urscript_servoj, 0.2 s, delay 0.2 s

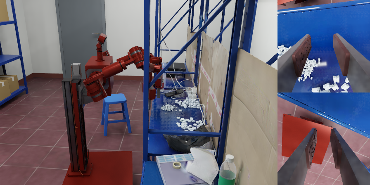R joints 23 94 -27 -73 122 72 51, 405 -130 70, -1 1 -100, 27 -96 -1, 19. L joints -23 97 22 -62 -121 80 130, 507 113 71, 1 0 -100, 20 98 0, 31. Torso joints 586. Base. Camera 283 -1813 804, 3 94 -34, 100 -3 0
servoj([0.4047, 1.6477, -0.4675, -1.2763, 2.1367, 1.2548, 0.8889]) # right
rq_move(203) # right
servoj([-0.3961, 1.6876, 0.3808, -1.0807, -2.1189, 1.4034, 2.2717]) # left
rq_move(172) # left
set_torso([0.586])
set_base([0.000, 0.000, 0.0000])

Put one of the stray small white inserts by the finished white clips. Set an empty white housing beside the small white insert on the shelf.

rq_move(207) # right
rq_move(174) # left
set_base([0.019, -0.003, 0.0083])
